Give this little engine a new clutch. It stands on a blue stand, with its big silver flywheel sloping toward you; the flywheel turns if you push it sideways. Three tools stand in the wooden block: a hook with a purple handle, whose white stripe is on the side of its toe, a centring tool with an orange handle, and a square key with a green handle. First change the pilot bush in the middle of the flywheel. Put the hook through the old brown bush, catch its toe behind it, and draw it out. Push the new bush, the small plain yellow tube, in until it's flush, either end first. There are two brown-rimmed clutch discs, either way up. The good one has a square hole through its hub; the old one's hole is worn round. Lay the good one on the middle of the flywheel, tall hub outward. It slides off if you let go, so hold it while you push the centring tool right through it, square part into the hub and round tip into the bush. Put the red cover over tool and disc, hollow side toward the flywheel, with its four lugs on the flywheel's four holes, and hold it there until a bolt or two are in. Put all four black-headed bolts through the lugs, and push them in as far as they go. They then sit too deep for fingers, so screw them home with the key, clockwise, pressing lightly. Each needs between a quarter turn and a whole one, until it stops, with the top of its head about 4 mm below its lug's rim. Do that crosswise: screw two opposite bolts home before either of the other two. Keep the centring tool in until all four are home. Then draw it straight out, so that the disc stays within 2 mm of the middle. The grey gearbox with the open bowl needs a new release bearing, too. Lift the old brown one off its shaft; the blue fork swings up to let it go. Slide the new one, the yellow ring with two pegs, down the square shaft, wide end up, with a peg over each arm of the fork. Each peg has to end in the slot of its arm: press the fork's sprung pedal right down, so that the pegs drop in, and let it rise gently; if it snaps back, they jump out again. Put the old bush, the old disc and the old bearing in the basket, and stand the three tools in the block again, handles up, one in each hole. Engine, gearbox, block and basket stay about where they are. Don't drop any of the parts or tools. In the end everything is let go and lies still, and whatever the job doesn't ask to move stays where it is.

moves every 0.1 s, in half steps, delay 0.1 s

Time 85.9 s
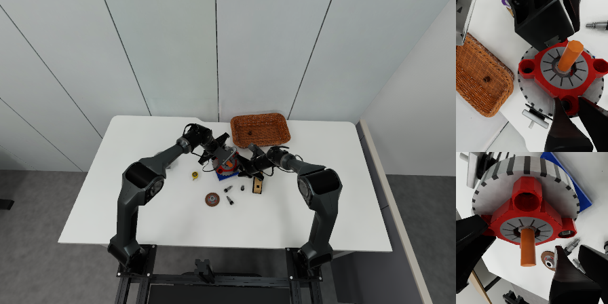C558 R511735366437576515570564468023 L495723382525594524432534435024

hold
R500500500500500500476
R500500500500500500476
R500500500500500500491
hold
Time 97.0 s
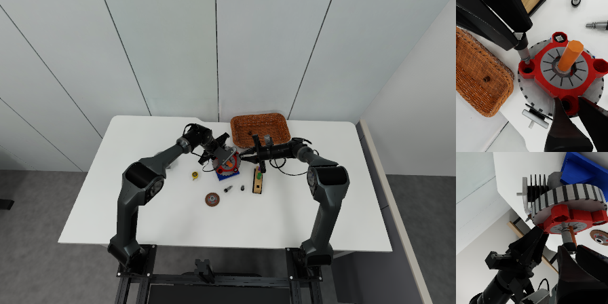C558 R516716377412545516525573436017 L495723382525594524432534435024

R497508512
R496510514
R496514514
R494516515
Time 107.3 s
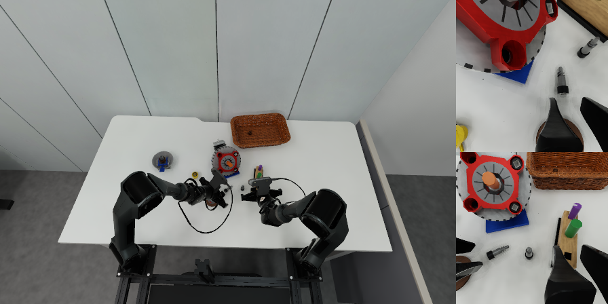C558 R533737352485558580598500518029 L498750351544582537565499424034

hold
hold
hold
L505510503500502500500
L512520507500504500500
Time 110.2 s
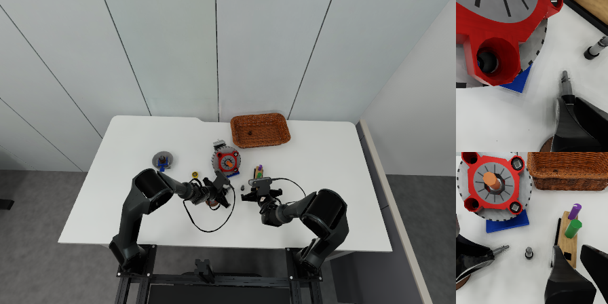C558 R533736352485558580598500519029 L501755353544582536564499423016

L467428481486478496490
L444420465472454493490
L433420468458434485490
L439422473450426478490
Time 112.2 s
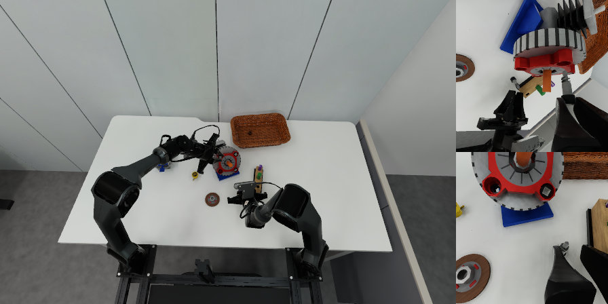C558 R520747353485558580598501518029 L496712372563574522538445575016

L503502502
L505498499
L506494497
L506494497
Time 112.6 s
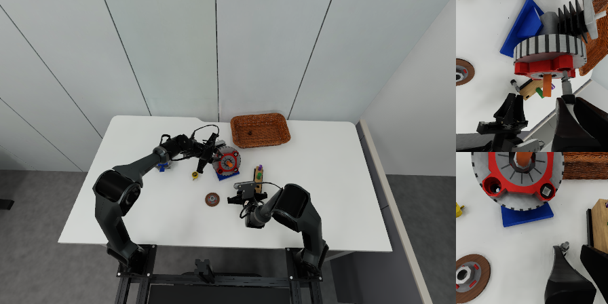C558 R520747353485558580598501518029 L496713373563574522538446575016

L506494497
L505494496
L502498497
hold
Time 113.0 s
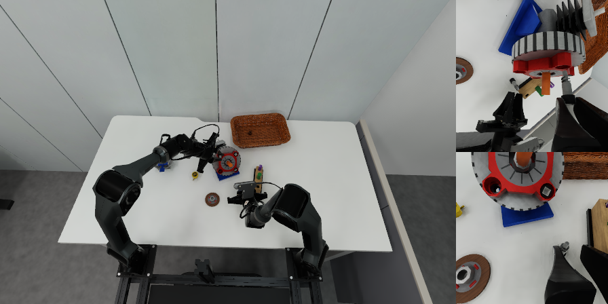C558 R520747353485558580598501518029 L497712373564574521539445574016

hold
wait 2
L499502502
L499504502498498499490
L501506503
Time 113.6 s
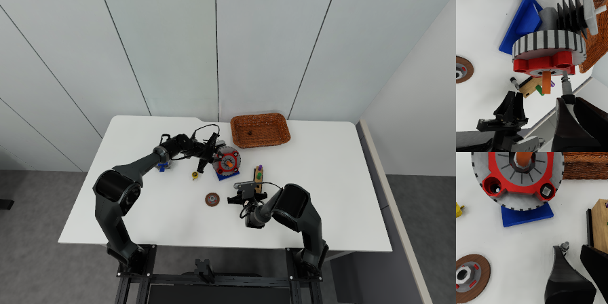C558 R520747353485558580598501518029 L497713373565574520539445574016

L501508503497496498490
L496510507
L494512510
L495510509
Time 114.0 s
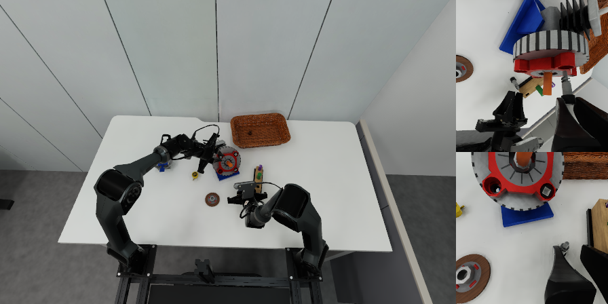C558 R520747353485558580598501518029 L497714373565573520537447576016

L497508510
L496508511
L497506510
L496508511
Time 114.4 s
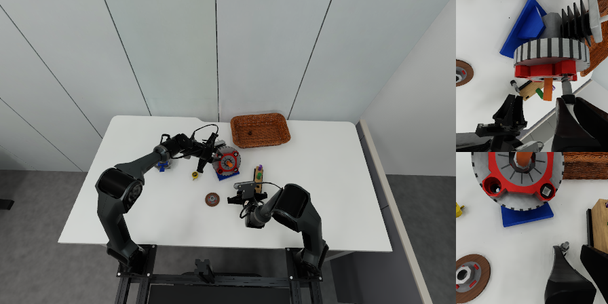C558 R520747353485558580598501518029 L496716374565573520537447576016

L496510514
L497508512
L496506511
L496506511
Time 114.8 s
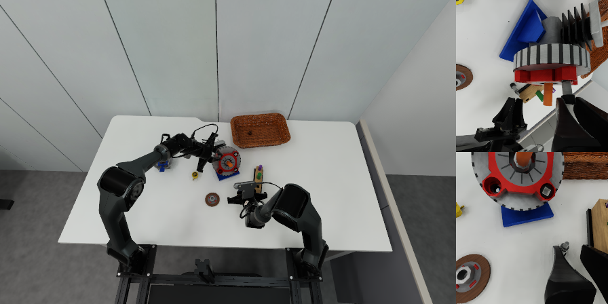C558 R520747353485558580598501518029 L495717376565573520537447576016

L495506513
L497508512
L497508512
L496508511
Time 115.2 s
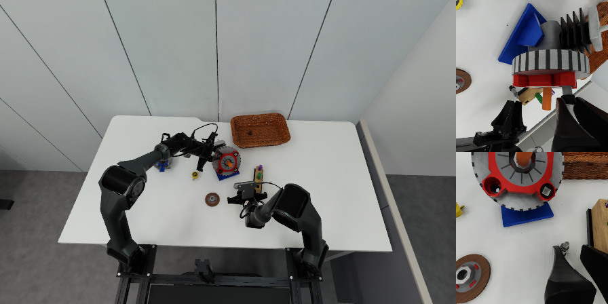C558 R520747353485558580598501518029 L495718378565573520537447576016

L499508506505496507490
L502506504508490514490
L503506506512484519490
L503506506514484520490
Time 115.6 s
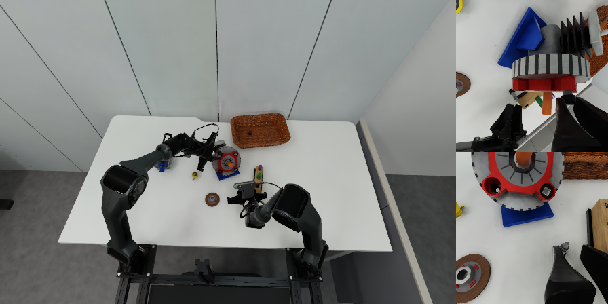C558 R520747353485558580598501518029 L496719378561576524537447576016

L502504504514484520490
L503502502514484520490
L500504504511488513490
L498506508506492506490
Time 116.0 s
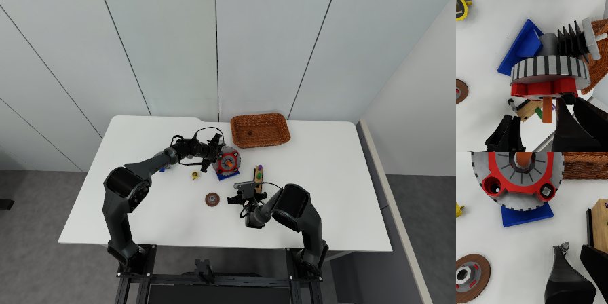C558 R520747353485558580598501518029 L497720379550580533537446575016

L496506507
L497504505
L497504505503498502514
L497504505503498502508
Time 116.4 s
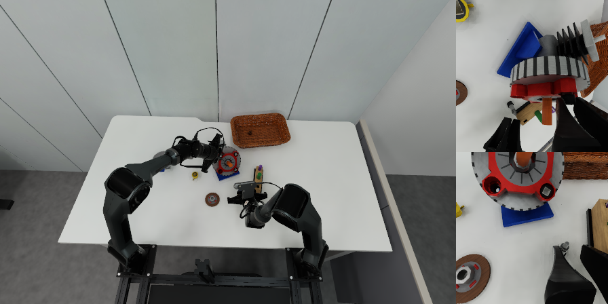C558 R520747353485558580598501518029 L497721379549580533537446576018

L497504505502498501505
L497504505
L498504503
hold
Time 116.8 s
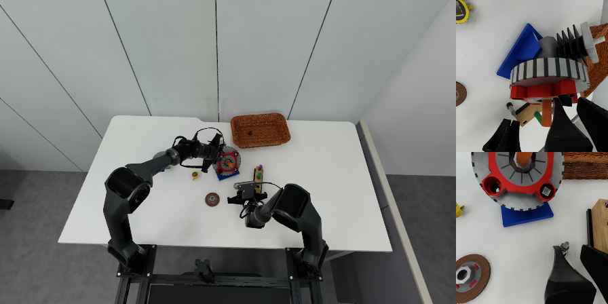C558 R520747353485558580598501518029 L496721380549580534537446576024

L500500496
L503496490
L504494486
L507492483
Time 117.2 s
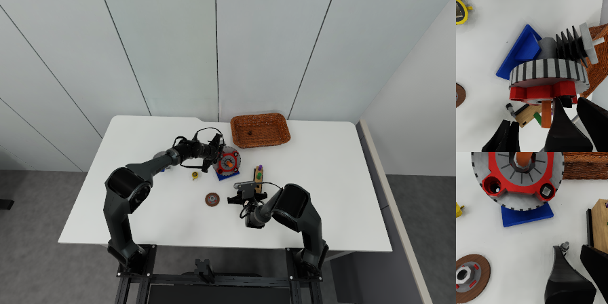C558 R520747353485558580598501518029 L496721380548581535536446576024

L509488480
L510486483
L507488488
L505492491
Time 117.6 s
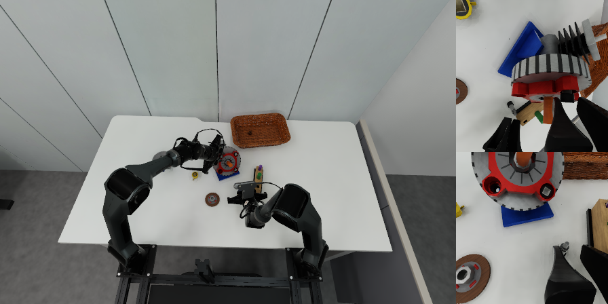C558 R520747353485558580598501518029 L497720378548581535536446576024

L505492491
L505492491
L505492491
L504494493
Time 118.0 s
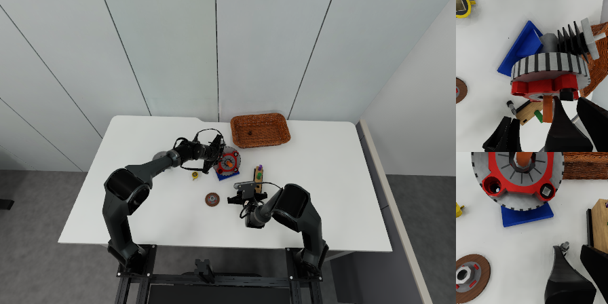C558 R520747353485558580598501518029 L497720378548580535536445576024

L501498494
L499502495
L499502495
L499502497
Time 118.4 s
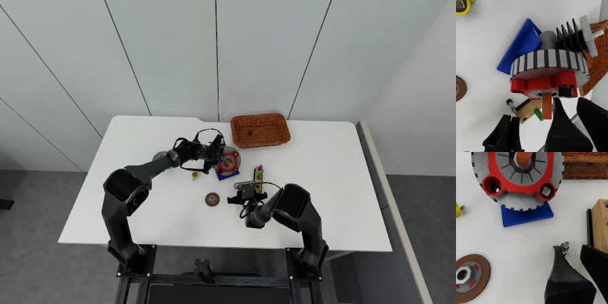C558 R520747353485558580598501518029 L498719377549580535536445576024

hold
hold
hold
L500500500500502500476
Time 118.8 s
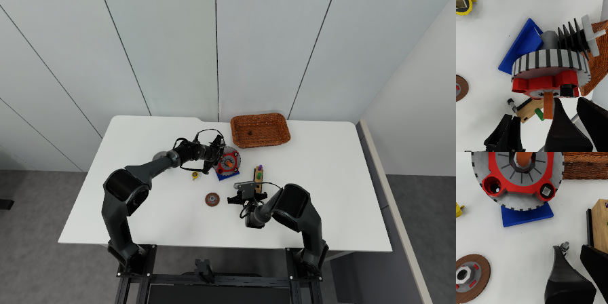C558 R520747353485558580598501518029 L497719377548580534536446576024

L500500500500502500476
L499500502500502500490
hold
hold
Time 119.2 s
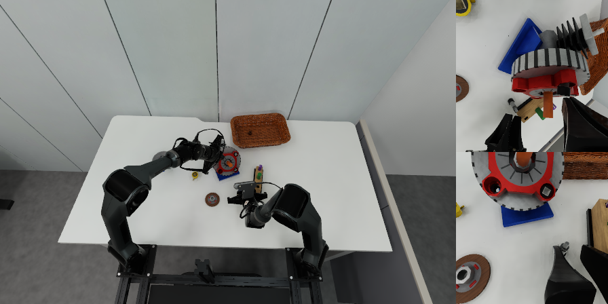C558 R520747353485558580598501518029 L498719377549580534538445575000

hold
L498504508
L496506514500498500500
L498506515
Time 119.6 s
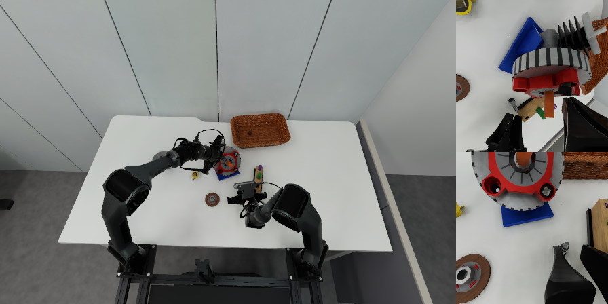C558 R520747353485558580598501518029 L498719377549580534538446575000

L494508518
L492512518
L489516519
L489516519
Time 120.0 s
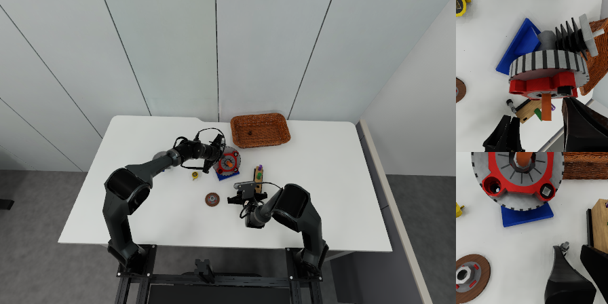C558 R520747353485558580598501518029 L497721379549581533538446575000

L495508516
L498502511
L499500509
L500500507
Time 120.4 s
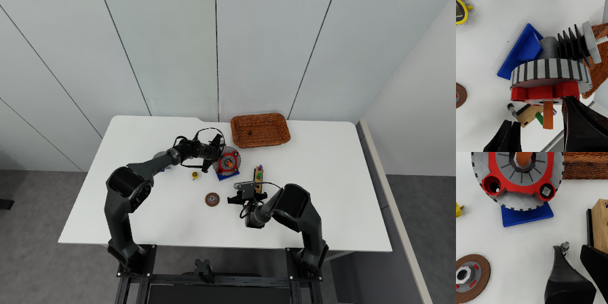C558 R520747353485558580598501518029 L497722380549581533538446575000

L499500506
L499500506
L499500506
L499500506
L500498504
L500498504
L500500504
L500500504
L500498504
L500500504
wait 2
R499514509
R497528517
R496532519
R494528518
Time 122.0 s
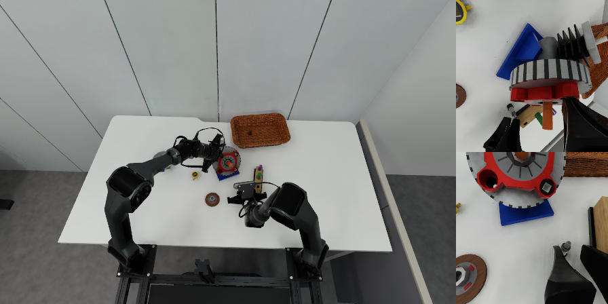C558 R520750354486559580598500518029 L497722380549581533538446575000

R496516511
R496506507
R498500503
hold
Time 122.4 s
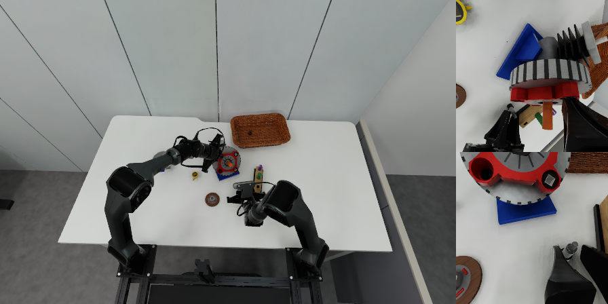C558 R520752355485559580598500518029 L497722380549581533538446575000

hold
R499500502502500501471
R499500502502500501471
R499500502502500501486
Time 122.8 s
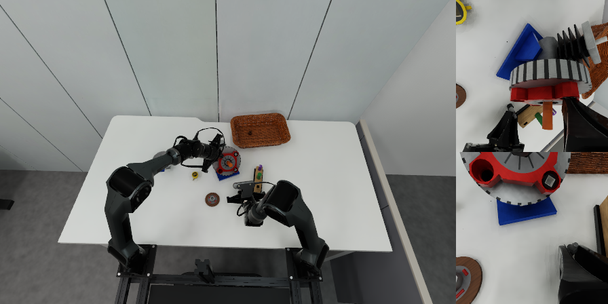C558 R520752356485558580598501518012 L497722380549581533538446575000

R500500500500500500489
R500500500500500500489
R500500500500500500489
R499476497 L495480488
R499452495 L493462473
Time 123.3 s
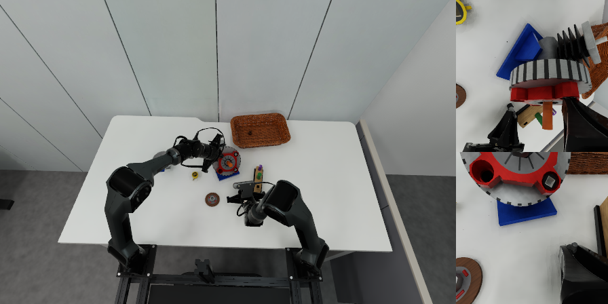C558 R519752356485558580598501518012 L497722380549581533538446575000

R490454489483510520490 L489462468525514517514
R484472484467522541490 L485468466546530532507
R470496473449534563490 L488492453556548542505
R460506470439542576490 L489508443555558544500
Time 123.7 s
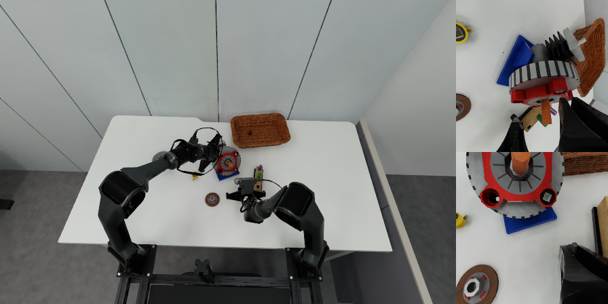C558 R517746354482565574598519507012 L494717378543578545552438558006

R453502458433546579490 L488524433549566543500
R449496452430548580490 L488532426546570541500
R447494444426550575490 L488540421540576535506
R449494440420552569490 L489546417533578531506
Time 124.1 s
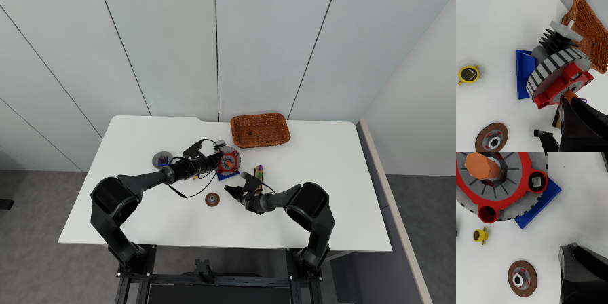C558 R510747348470579553578553466012 L491723368545575548580443515010

R453498433414550559490 L488550414529580533507
R456502428410550551490 L485554415527580537505
R462496422402552545490 L483554418529582538506
R466490415399550538490 L484554421531586539500
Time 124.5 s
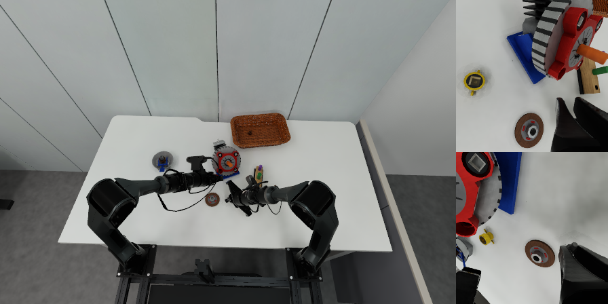C558 R503747339457586526544545422012 L489732355552577537585458469018

R473492419406544530490 L485552424533588535505
R477494424411538525490 L483554425532588533500
R482514448442522517490 L481552429531590530506
R487534467469510510490 L482548432530590527500
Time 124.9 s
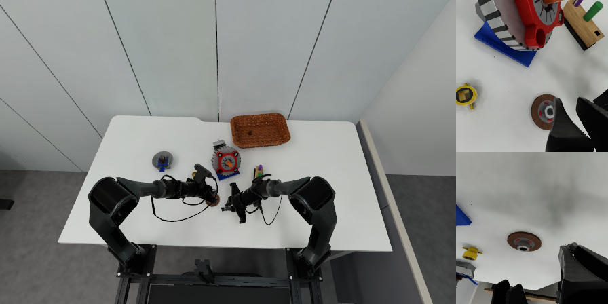C558 R501748329448585497519508402012 L488739344555580525564479426024

R490532482487502506490 L483542434532592521506
R493524489495500504490 L483538439530592515500
R496516491 L486526457521562512500
R498514492 L488516472511532509500
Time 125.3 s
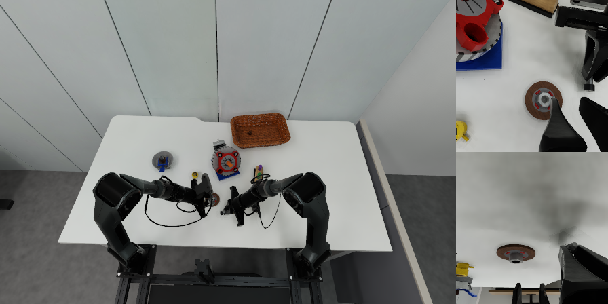C558 R500753329447585494518505402012 L486745336557581510521497402030

R499510490 L490508485503510506500
R499504490 L493506489
R499500490 L492506490
R499500490 L492506490
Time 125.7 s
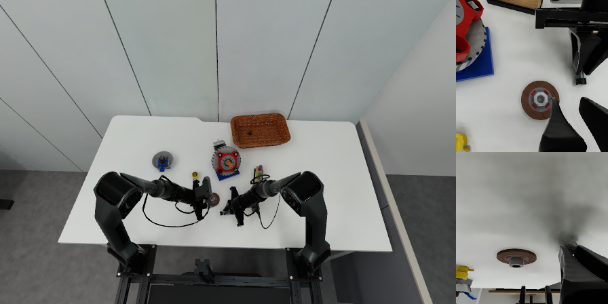C558 R500754329447585495518505402012 L486745335557581509517499401030

R500500488 L492506493
R499500490 L494504494
R499498490
R498498492
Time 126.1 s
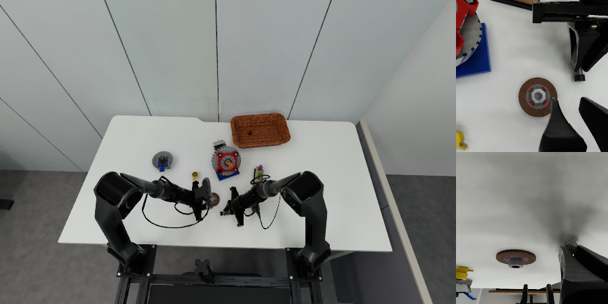C558 R500754328447585494518505402012 L485746334556583508517499401030

R500498493
R499498495
hold
hold
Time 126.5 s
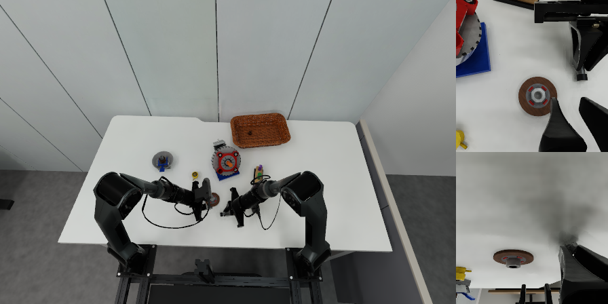C558 R500754327446584493518503402012 L485746334556583509517499401030

hold
hold
R500500500500500500519
R500500500500500500519
R500500500500500500514
